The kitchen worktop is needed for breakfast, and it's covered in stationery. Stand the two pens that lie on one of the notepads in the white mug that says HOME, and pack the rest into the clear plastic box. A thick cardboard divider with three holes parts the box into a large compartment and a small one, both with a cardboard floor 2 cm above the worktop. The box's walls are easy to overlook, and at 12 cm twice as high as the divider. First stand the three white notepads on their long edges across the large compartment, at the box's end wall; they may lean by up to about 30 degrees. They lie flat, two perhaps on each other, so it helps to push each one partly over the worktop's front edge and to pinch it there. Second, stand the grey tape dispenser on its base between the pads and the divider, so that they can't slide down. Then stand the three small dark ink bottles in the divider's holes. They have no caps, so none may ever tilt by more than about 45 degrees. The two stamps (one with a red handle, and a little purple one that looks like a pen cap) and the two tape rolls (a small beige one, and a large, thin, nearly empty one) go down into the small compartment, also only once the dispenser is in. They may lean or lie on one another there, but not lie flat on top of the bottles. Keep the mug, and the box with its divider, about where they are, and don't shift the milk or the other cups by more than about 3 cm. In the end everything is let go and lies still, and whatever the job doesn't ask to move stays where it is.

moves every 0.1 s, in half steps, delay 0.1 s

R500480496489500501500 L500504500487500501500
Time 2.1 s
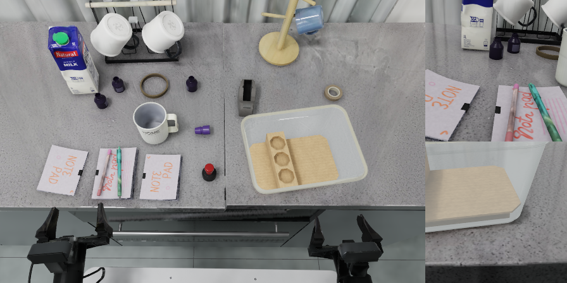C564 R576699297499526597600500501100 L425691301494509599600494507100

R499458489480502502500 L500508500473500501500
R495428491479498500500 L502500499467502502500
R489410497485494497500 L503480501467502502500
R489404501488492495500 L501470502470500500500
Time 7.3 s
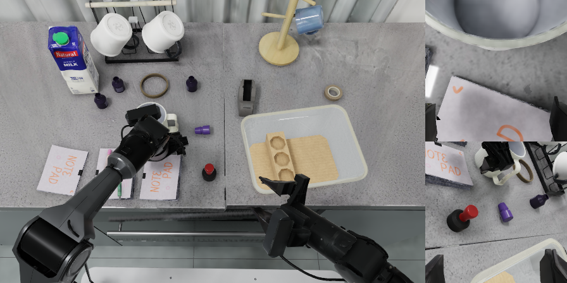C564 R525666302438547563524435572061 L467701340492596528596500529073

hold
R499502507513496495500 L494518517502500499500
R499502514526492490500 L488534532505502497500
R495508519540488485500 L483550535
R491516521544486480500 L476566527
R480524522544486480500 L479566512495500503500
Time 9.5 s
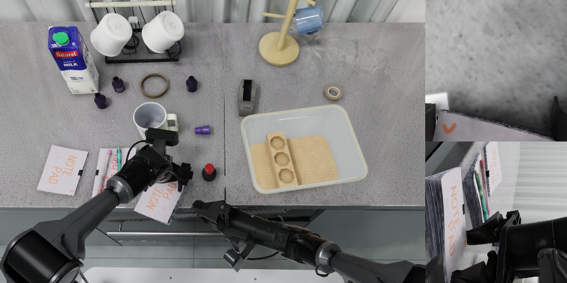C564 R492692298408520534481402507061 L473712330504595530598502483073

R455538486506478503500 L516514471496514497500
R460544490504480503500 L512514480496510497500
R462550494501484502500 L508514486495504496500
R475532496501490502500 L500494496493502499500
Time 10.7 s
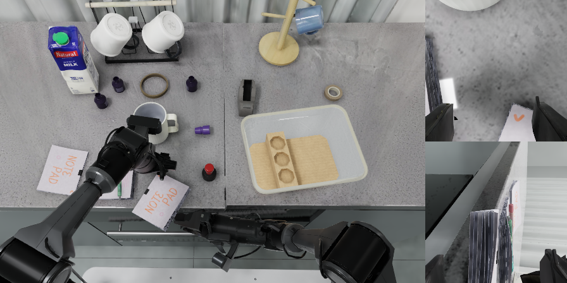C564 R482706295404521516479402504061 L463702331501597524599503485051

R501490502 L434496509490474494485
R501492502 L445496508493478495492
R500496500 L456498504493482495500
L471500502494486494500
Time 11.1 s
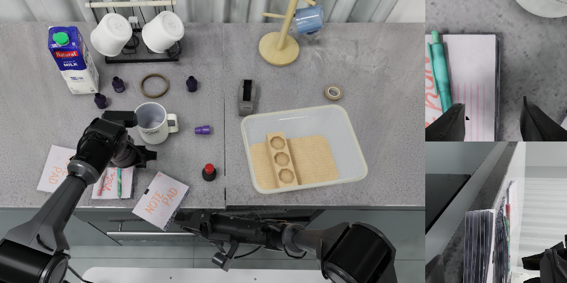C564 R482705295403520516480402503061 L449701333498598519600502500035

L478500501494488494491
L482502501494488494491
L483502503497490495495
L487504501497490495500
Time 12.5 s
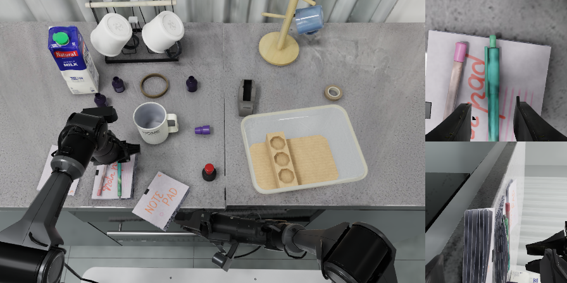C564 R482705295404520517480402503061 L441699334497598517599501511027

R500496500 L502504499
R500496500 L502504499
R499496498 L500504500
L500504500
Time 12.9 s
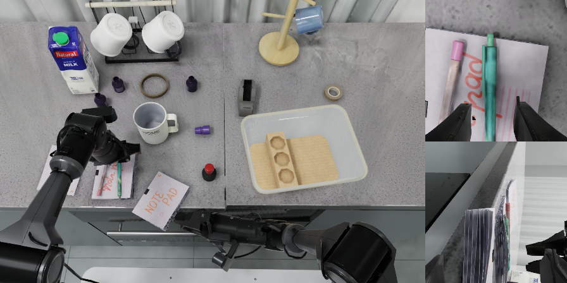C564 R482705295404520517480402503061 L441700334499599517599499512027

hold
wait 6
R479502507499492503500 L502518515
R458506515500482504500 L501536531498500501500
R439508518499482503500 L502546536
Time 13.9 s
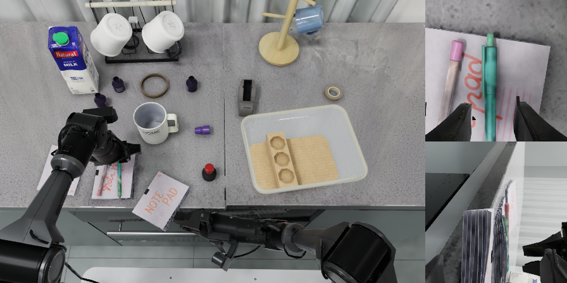C564 R481705295403520515480402502061 L441702335499599515599499512027

R435508518499488503500 L501544531
R433500512499494503500 L500538516502500499500
R432500506499496503500 L497536504498500501500
R456504507 L498526497
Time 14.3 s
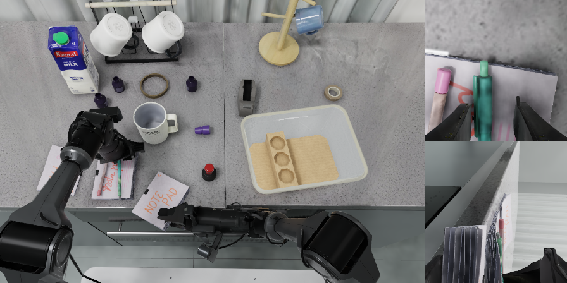C564 R470705297402516508484401500061 L441709339499599514599500512027

R477510513 L498514497
R493512513498504492460 L499510498500500500473
R496512514498504492460 L499510498500500500473
R498512513500506491460 L497510495501500502487
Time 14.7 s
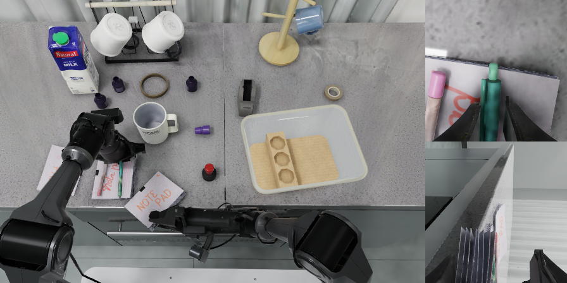C564 R466704296401514506486401500037 L442710339499599514599499512011

R498514513500506491473 L494510494499500503492
R500516512500504491487 L495510496499500503493
R501516513500504491490 L495508496499502503493
R500516512500504491490 L495508496
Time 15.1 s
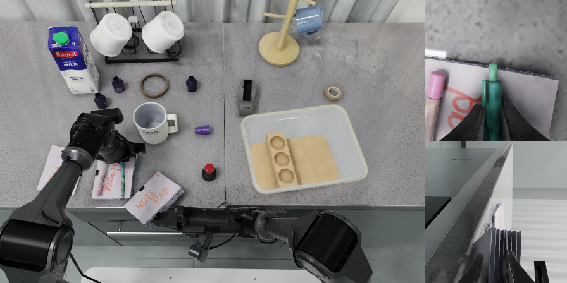C564 R466704296401514506486401501011 L442710339500599514599499512008

R501516511501504490490 L496510493
R503516510501504493490 L496510493
R505514509501504493490 L496510493
R506514506501504493490 L496510493
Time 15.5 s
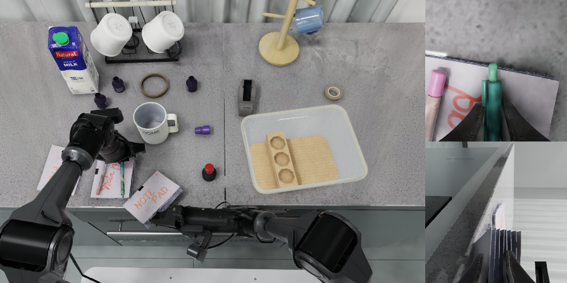C564 R465704297401515506485401501011 L442710339499599515599499512008

R506514506502504495490 L496510493
R506514506 L498508492
R506512506 L496510493
R514490504494502494490 L496510493
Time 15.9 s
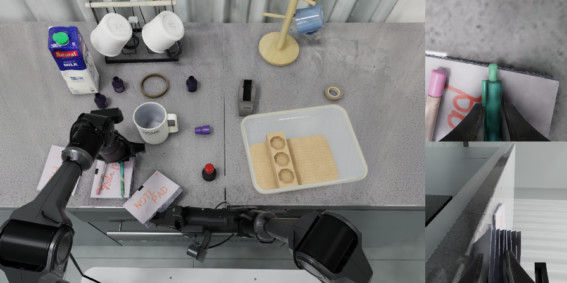C564 R465704297401515506485401499011 L442710339499599515599499512008

R520474503491502491490 L498508492
R520470503491502491490 L498510492
R515460494496498500491 L498510492
R508452482501494506491 L498508492
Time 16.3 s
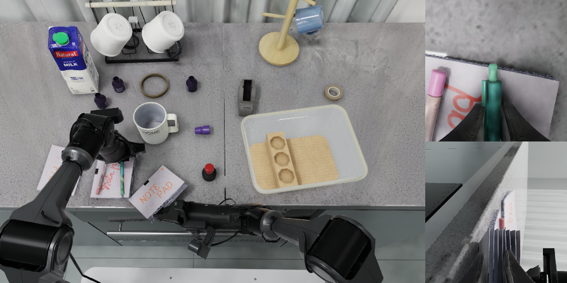C564 R468703300403523510477403504010 L442710339499599515599499512008

R503448477503492510491 L496508493
R499446478504490511491 L496508493
R497450479505490513491 L498508492
R497452479505490513491 L498508492
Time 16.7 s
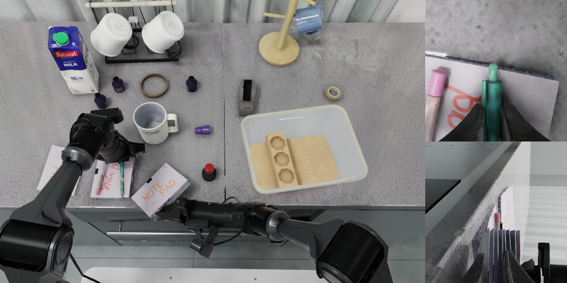C564 R470700300404524511476403504010 L442710339499599515599499512008

R498452480505490513491 L498508492
R498452480502490512491 L496508493
R497456479502490512491 L496510493
R495460480502490512491 L498508492
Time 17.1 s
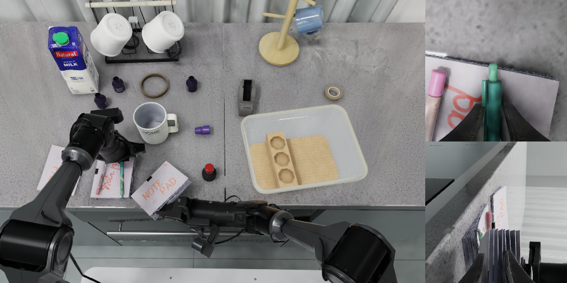C564 R470697300403523511477403503010 L442710339499599515599499512008

R494464481504490511491 L498508492
R494468481504492511491 L496508493
R494468481504492511491 L496508493
R494468481504492511491 L498508492
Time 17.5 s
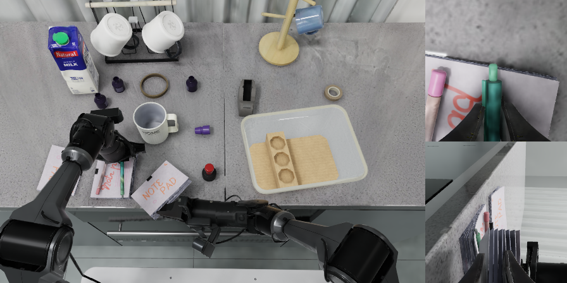C564 R470696300403523511477403503010 L442710339499599515599499512008

R494468481504490511491 L498508492
R492472482501492511491 L498508492
R493480483502492508491 L496508493
R494486490501496506491 L496508493
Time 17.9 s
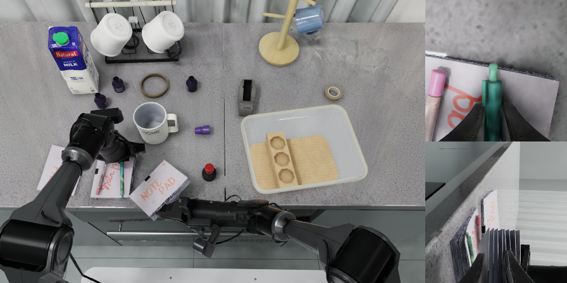C564 R470694299402520510480402502010 L442710339499599515599499512008

R496492493 L498508492
R498496497 L498508492
L498508492
L496508493
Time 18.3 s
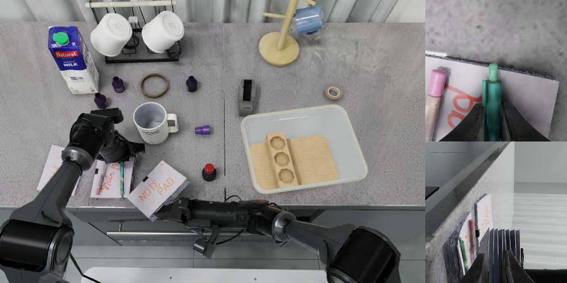C564 R470693298402518508482402501010 L442710339499599515599499512008

L496508493
L498508492
R502514499501500502491 L498478492
R503526498505500504491 L498448492500502500493
R503528498 L498450492
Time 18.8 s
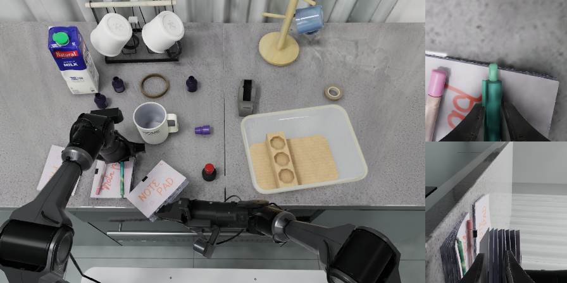C564 R470692298402516508483401499010 L442710339499599514599499512008

R505546497 L506440506520506498493
R507560496 L512438518538510495493
R508574493495500496491 L519434522552514494493
R509582492492502493491 L522436520556516494493
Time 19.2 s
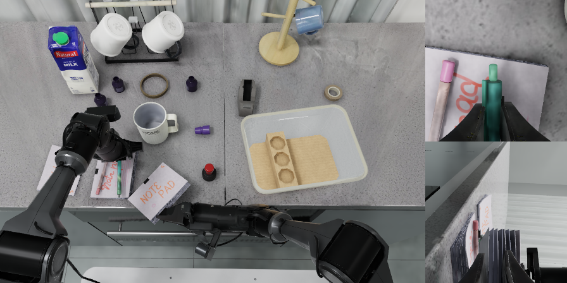C564 R470696297401515509485401497010 L441704338500598519599498510008

R508560493492500493540 L527430524558518493493
R506536494495500496540 L531420531560518492493
R504518495496498497540 L533406539560518492493
R503514494496498497540 L536396544561518494493
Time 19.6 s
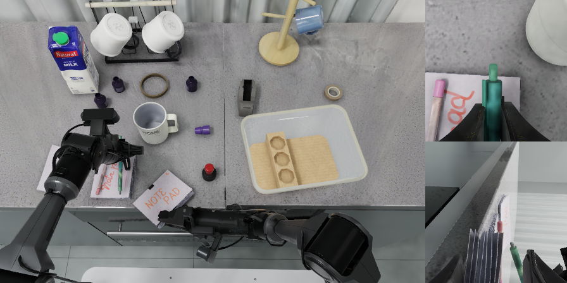C564 R471705297402517509483401500045 L444696340506589546600494499008

R503516494496498497528 L530414538547512494493
R503516494496498497514 L530410538546512492493
R502514495 L530402541548512491493
R502510495 L529402539546510492493
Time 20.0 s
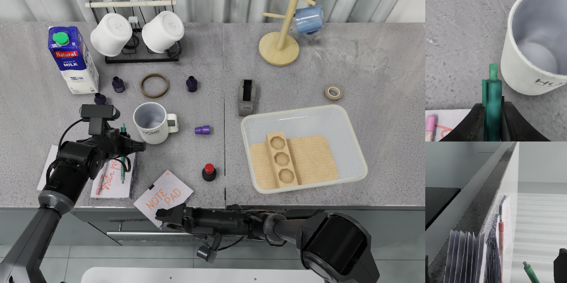C564 R471706297402517509483401501080 L448686344511578561599493491008

R497504506500508500500 L531392540551510492493
R491500517501518502500 L534382540552510491493
R489496522501520502500 L531382540552510491493
R486498524501524502500 L531374540555510492493
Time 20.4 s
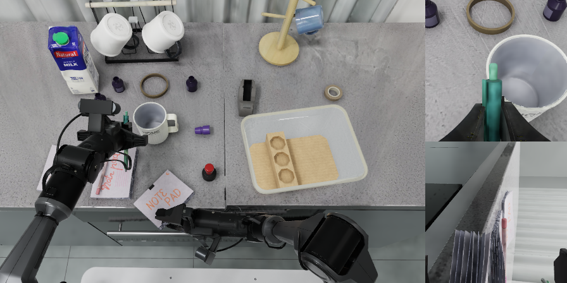C564 R471706297402517513484401502080 L451678348516567572599492486008

R483502523500528500500 L534364540560512492493
R485504522501526497500 L532372537557510491493
R485504513501520497500 L533366539561510491493
R483502507499516498500 L536358540567510488493
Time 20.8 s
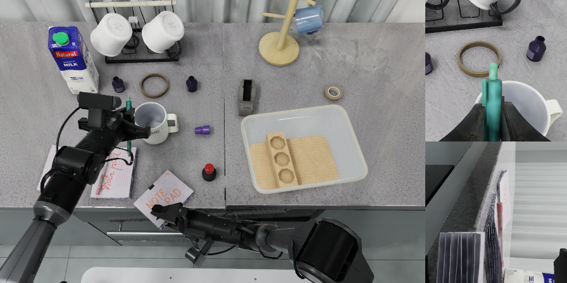C564 R468706299404515525485401504080 L455668352520553582598494480008

R487500505499510498500 L541360544575512486493
R490498506501506497500 L542368546577512487493
R493496504502502499460 L543404545573512487493
R495496503503500498460 L545438544567510488493
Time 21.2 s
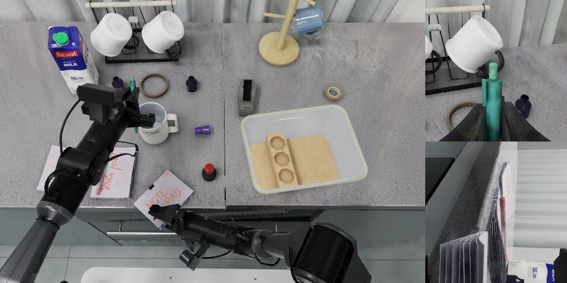C564 R467707300406516530485401506073 L459656358526528592596496474008

R495496503503500498460 L537478534548508491493
R495496503502500499460 L530502525534506495493
R495496503502500499465 L518496515526504493493
R497494502502500499482 L515502510519502494493
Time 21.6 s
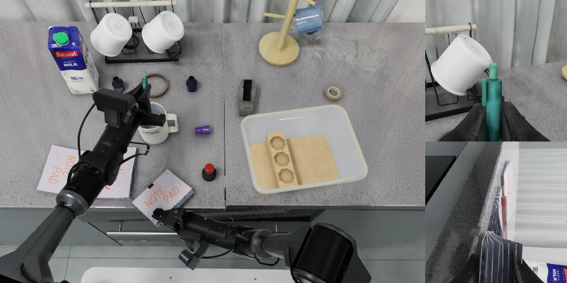C564 R467707300406516531484401505014 L464663364530517594595500470008

R498496501500500500492 L513506507517502493493
R500496500501500502492 L512488505518502492493
R500494500501498502492 L510494506517502493493
R500494500 L510498506517502493493
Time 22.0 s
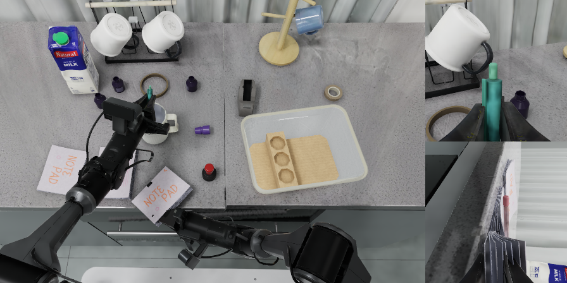C564 R466707300406517531484402505009 L465674364530521593595500469008

R499494498 L509514504512502493493
R500494500 L508522502510502494493
R500494500 L509494504515502494493
R508476498498500497492 L510464506518502492493
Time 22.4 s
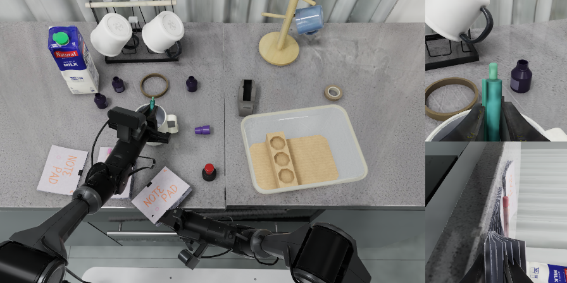C564 R466707300406517530483402505009 L465685363530526592595500469008

R516460496494502494492 L510460506517502493493
R517466497494502494492 L510462506517502493493
R517476497495502496492 L510462506517502493493
R515484498 L510462506517502493493
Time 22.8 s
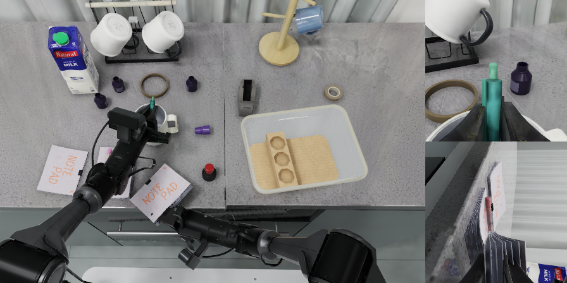C564 R467700299406517530484401506009 L465685363530524592595500469008

R513484499499502498492 L509464504515502494493
R512486500 L506466503513502495493
R512492500 L504470503510500497493
R513496502498502497492 L502478503507500496493
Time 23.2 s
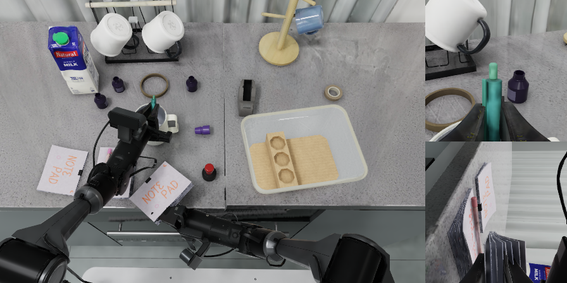C564 R468695299406516530485401505009 L466683364531520593595500468008

R511498503 L501484502
R511498503 L499484503
R510498501498502497492 L499488503
R508504502 L498490501
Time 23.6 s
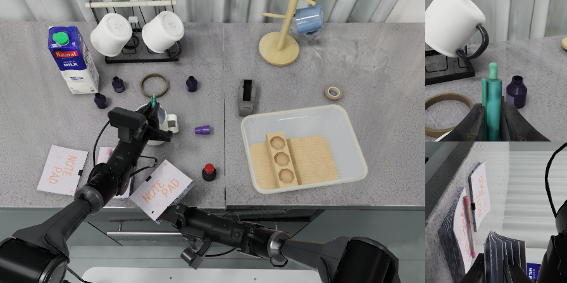C564 R469692299406515530485401504009 L466682364532519593595499468008

R506508503 L498492501
R506512503 L498494501
R506514503 L500494500
R506514503
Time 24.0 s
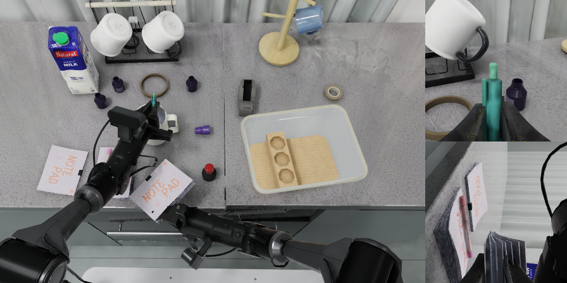C564 R469691298406515530486401503009 L466681364532518593595499468008

R506514503
R506512503
R504510503
R501504502
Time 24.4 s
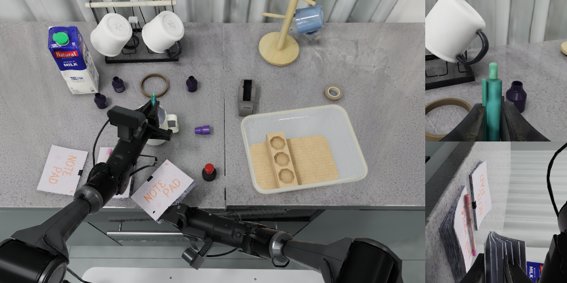C564 R469692299406516530484401504009 L466680364532517593595499468008

hold
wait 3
L500502500501500502517
L500502500501500502517
L500500500500500500513
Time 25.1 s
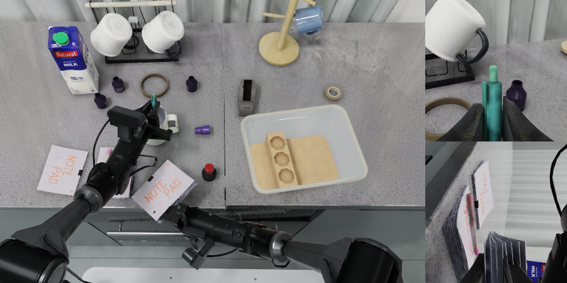C564 R470693299406517530484401505009 L466681364532518593595499468017

hold
hold
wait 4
L491490480495500503500
L485480460490498503500
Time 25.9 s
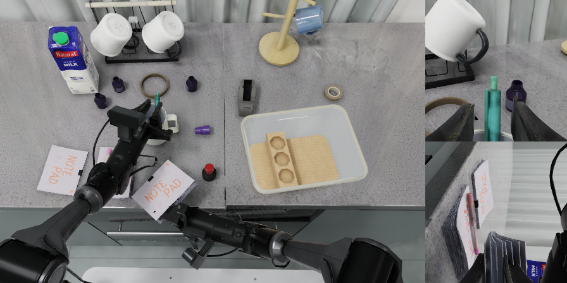C564 R470693299406517531484401505009 L466680364532518593595499468024

L468492442475496509500
L455518431465494515500
L459534447465494515500
L454546450463492516500
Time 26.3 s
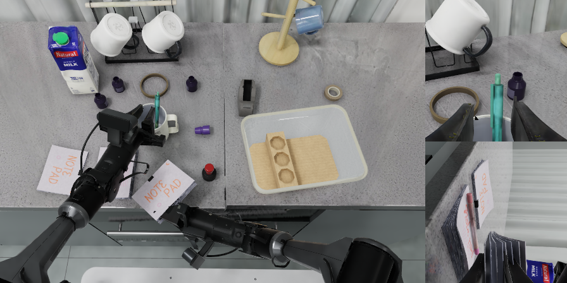C564 R470693299406517531484401505009 L462676356529527592595500470024

L449552450459490516500
L444560449454490516500
L446568452451490516500
L450568459451490514500
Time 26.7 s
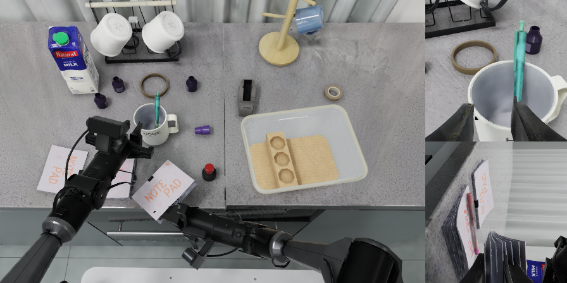C564 R470693299406517531484401505009 L454681347522547586597502474024

L453568462451490514500
L456568463450490512500
L456570463448490513500
L458572462445492512500
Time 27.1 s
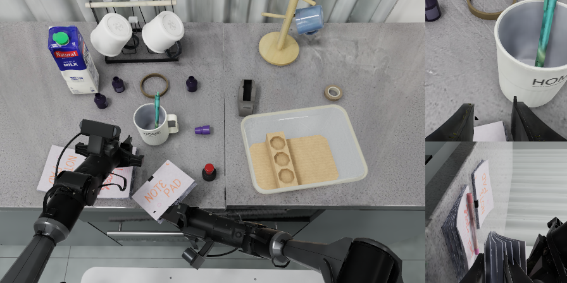C564 R470693299406517531484401505009 L447687341515566574598502479024

L457576460443492513500
L459574459440492511500
L463568459440492511500
R512490525495510498492 L464560460437494510505
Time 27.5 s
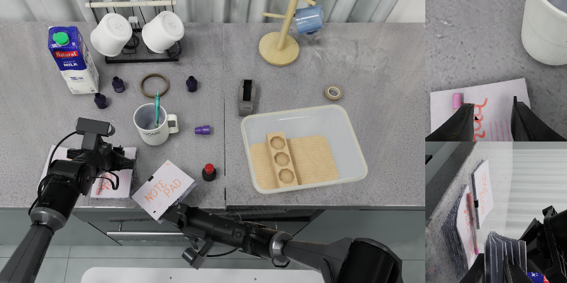C564 R470693299406517531484401505009 L441693337508581558598503483024

R526480550487520498492 L467556461436494508505
R538466568484526500492 L469548469441496505500
R544454574485530502492 L475542475447496504500
R545450573485530502492 L479536479451496502500
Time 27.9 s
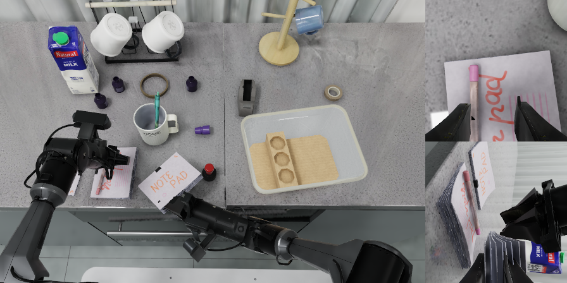C564 R472691304409520537483402511009 L436696336503592540599503485028

R534466552489522501492 L488534475460496502500
R536466548490522503492 L489532476466496501500
R542462550489522504492 L491530480468498500500
R549452559488526507492 L488528486468496500500
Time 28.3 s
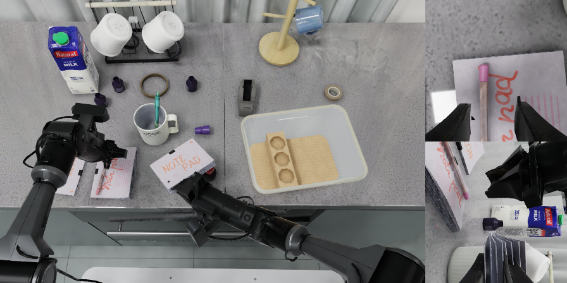C564 R479683314416522549487403520009 L434696338502596529599502487028

R538460547490520506492 L492530482470498500500
R542462546490522506492 L496530472472498500500
R550462548487524505492 L498530467475498500500
R559456556484528509492 L498528464477500499500
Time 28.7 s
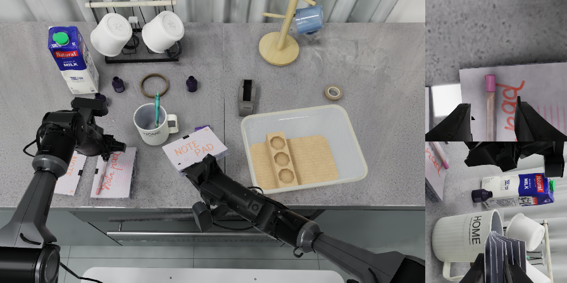C564 R485677322422522558493404527009 L433697340501597526599502488028

R543468540488520507492 L498528464477500499500
R545470539488520507492 L497528465477500499500
R553470541486522508492 L499524469479498500500
R559466545484526509492 L500518475484500500500
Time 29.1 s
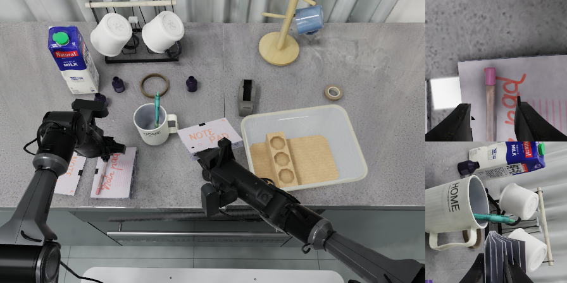C564 R493671329428524566501406535009 L433698339501598522599501488028

R565464546483528510492 L499510482490500499500
R569464546480530509492 L500506488
R563472538482526508492 L501504493
R566474536481526511492 L500504496
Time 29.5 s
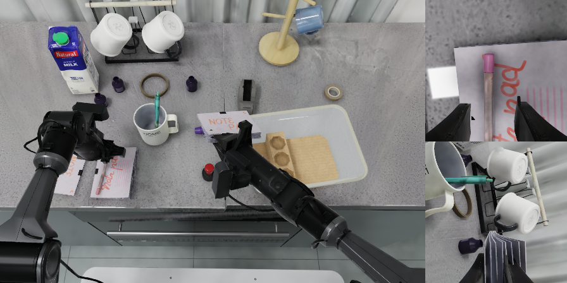C564 R503665336438527574512410543009 L433700336502599517599500488028

R571476536479528512492
R561482532483524510492
R565482530479526512492
R572482531476528514492
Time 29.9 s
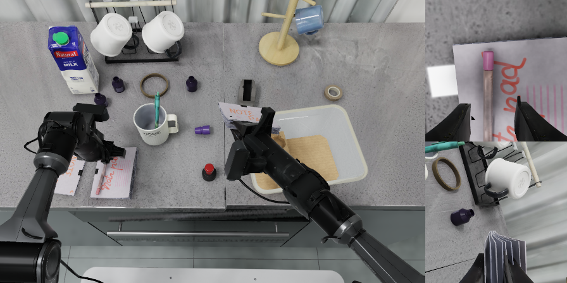C564 R513660341447531579525417549009 L433700336502599516599500488028

R558486525481522511492
R560488521480524513492
R566488523477528515492
R578490525471534518492
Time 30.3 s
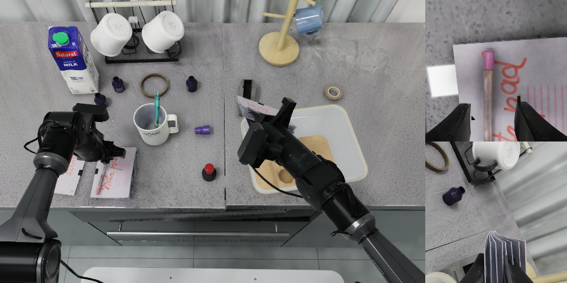C564 R523657345456536582540426554009 L432700336502599516599500488028

R584488524470534519492
R585492517470534519492
R582494511471534521492
R578496504470534524492
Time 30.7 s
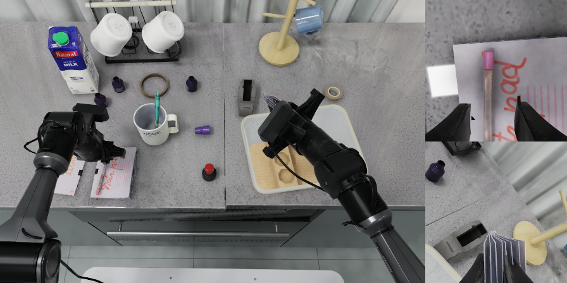C564 R536654348467545583558440555009 L432700336502599516599500488028

R577498503470534524492
R574500497468534525492
R572500494468534525492
R569504491468534525492
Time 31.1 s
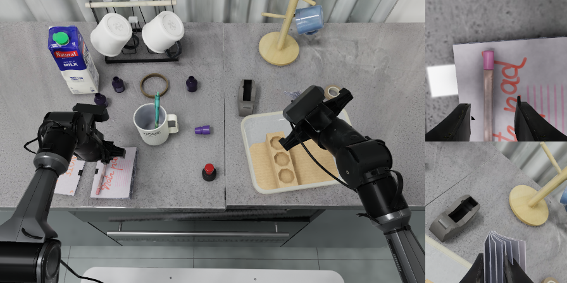C564 R547652347475553581576458550009 L432700336502599516599500488028

R566506491468532525492
R562512488466532526492
R560518489465532527492
R556526489463532528492
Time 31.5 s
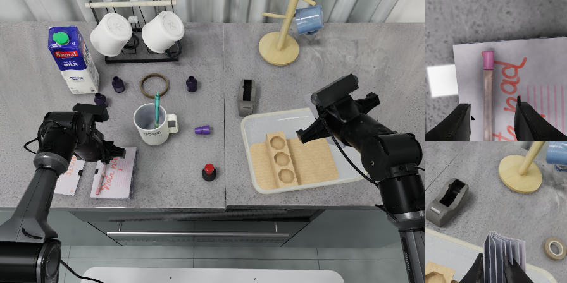C564 R558648345481561577589477540009 L432700336502599516599500488028

R555534492463532528492
R553540493462530526492
R554542498463530523492
R547564506461524517492
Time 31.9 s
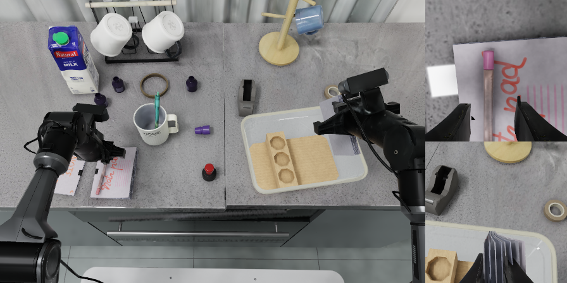C564 R567649343484569571597496526009 L432700336502599516599500488028

R540582514459520514492
R527602519458512507492
R518612520460504502492
R512604514464500497492
